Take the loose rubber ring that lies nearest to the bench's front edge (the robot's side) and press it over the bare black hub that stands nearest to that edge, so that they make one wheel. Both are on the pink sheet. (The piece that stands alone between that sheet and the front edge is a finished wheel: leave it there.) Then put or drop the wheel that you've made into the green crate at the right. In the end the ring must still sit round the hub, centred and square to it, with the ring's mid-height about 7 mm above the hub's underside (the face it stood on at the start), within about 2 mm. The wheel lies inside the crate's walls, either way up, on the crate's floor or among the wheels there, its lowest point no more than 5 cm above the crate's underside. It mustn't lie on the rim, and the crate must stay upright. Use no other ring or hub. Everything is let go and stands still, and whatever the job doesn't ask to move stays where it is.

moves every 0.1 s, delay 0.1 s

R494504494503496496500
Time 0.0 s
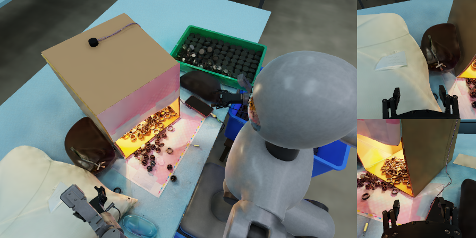C559 R538710405404525515516500599071e653668341 L424681284437557553564500576071e517674198

R488508488506491493500
R482510484507488491500
R480511482508487489500
R478510481509486489494
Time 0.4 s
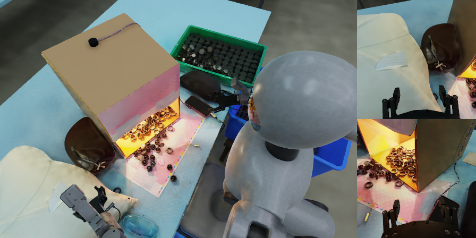C559 R532715400407537505501490599071e654669349 L424681284437557553564500576071e517674198

R478510481509485489494
R478511481509485489494
R479510481509486490500
R479510481509486490500
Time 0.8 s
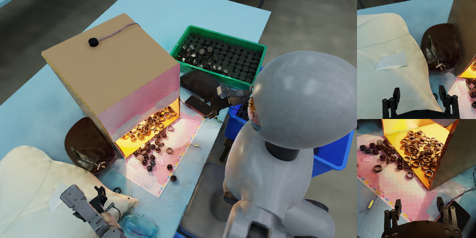C559 R524720392415552492478479595065e652671365 L424681284437557553564500576071e517674198

R478510481509485489500
R478510481509485489500
R478510481509485490500
R478510480509485489494
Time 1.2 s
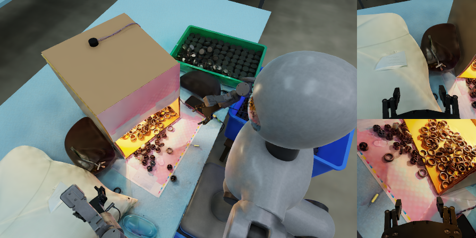C559 R517726385427567484456473586064e643674384 L424681284437557553564500576071e517674198

R479510482509485489494
R478510483510485490494
R478511483510486490500
R477509483509486489500
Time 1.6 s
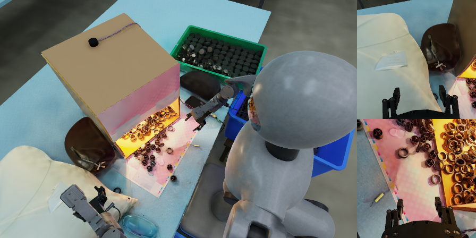C559 R509732377444580480435472571058e626676402 L424681284437557553564500576071e517674198

R476508484509486490500
R475508485510485491500
R476509482509485490500
R475508482509486490494
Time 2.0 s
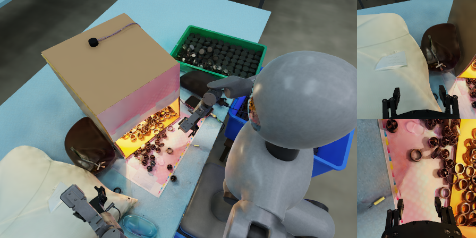C559 R502737370462591482418477552057e602680411 L424681284437557553564500576071e517674198

R475508483509486490494
R476509482509486490494
R476509483509486489500e431484501
R478509484508487490500e436479499
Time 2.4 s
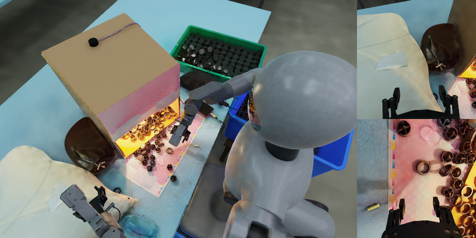C559 R494742362481597487406486533051e577680411 L424681284437557553564500576071e517674198

R480506490509489493500
R486506490506491494500
R492503493503495496500
R493503496503497497500e477484498
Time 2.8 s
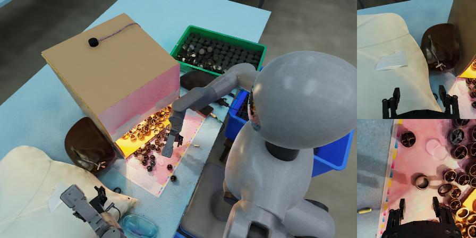C559 R489744359491599494402493520050e559674409 L424681284437557553564500576071e517674198

R493503495503496497500e475481498
R491502497504495497500
R493502496503496497500
R495502496502497498500
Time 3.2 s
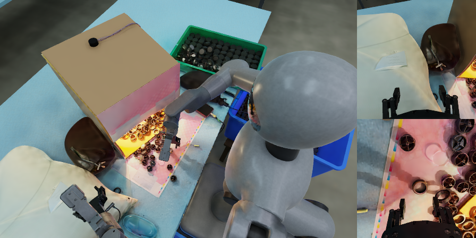C559 R487746357496600497401497515050e552669408 L424681284437557553564500576071e517674198

R495502496502497498500e483484497
R495503496502497497500e481481496
R493501500504497499500
R496500499
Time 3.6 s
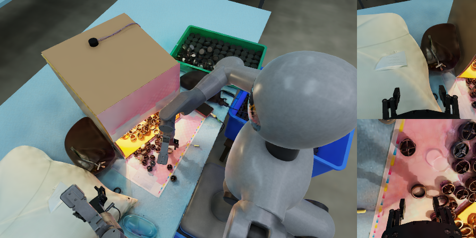C559 R485747356499600500401499511050e547665406 L424681284437557553564500576071e517674198

hold
hold
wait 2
R501507499
R501512498
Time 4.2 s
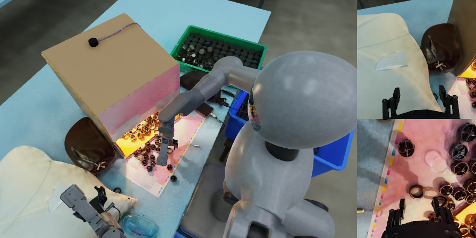C559 R484747356499600501401499511050e545665405 L424681284437557553564500576071e517674198

R502510497
R502508498e494491500
R501508499e493488501
R499507503
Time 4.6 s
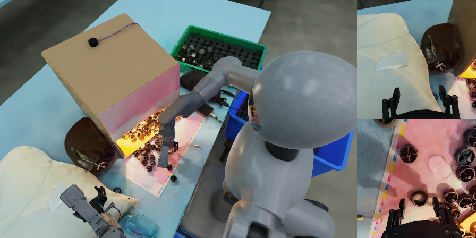C559 R485751355500600500401499510050e544665405 L424681284437557553564500576071e517674198

R499506500
R500506499
R501507499e495494499
R501507499e495492499
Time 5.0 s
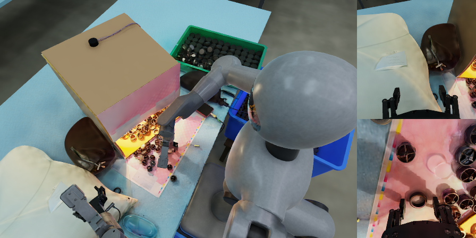C559 R485754354500600500401500511050e543663404 L424681284437557553564500576071e517674198

R499503501500499500460
R499501500500499500460
R500500500500500500460
R500500499500500500470
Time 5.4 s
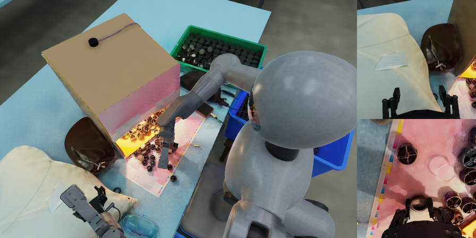C559 R485755355500600500401500510030e542662404 L424681284437557553564500576071e517674198

R500500499500500500470
R500500499500500500470
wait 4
R500491500
R500482500
R499477493
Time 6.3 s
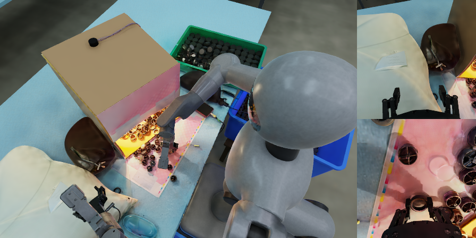C559 R485752354500600501400500510030e541660404 L424681284437557553564500576071e517674198

R499478486
R500488476e487489492
R501497471e484493487
R500501483
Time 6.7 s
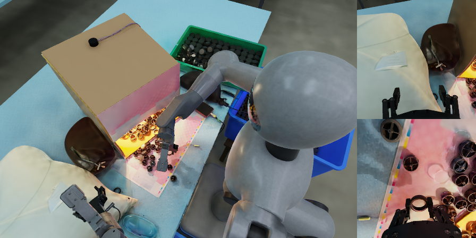C559 R485747346500600500401500511030e538657402 L424681284437557553564500576071e517674198

R501502484
R500502483
R501503480
R501502489
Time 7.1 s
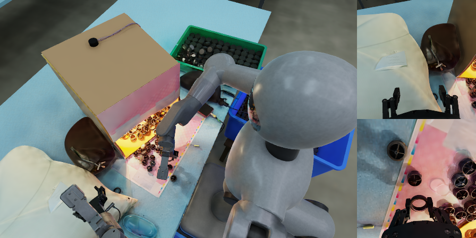C559 R486747340500600501401499510030e535657398 L424681284437557553564500576071e517674198

R501501491e494495495
R500501490e494494494
R499500492
R500501493
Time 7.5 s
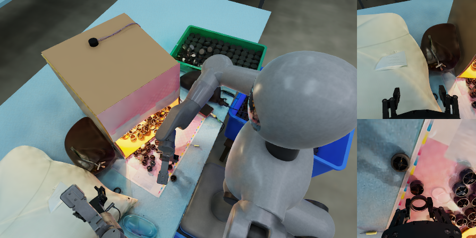C559 R486748336500600501401500510030e533657396 L424681284437557553564500576071e517674198

R500501494
R500502493
R501502493
R501501493
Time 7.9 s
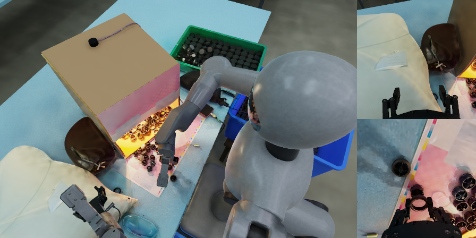C559 R486748334500600501401499510030e532657394 L424681284437557553564500576071e517674198

R500500496
hold
hold
hold
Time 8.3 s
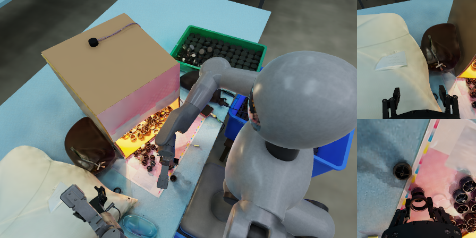C559 R486748333500600501401499510030e531658393 L424681284437557553564500576071e517674198

R501503499
R501505499
R501505499
R500506499
R500507500
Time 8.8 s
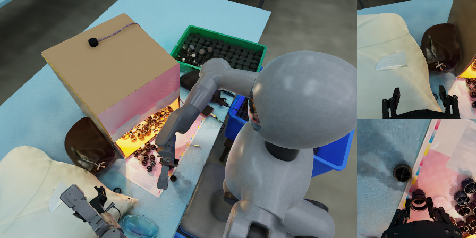C559 R486750332500600500401500511030e532659393 L424681284437557553564500576071e517674198

R500505500
R500505500
R500506500
R500507501
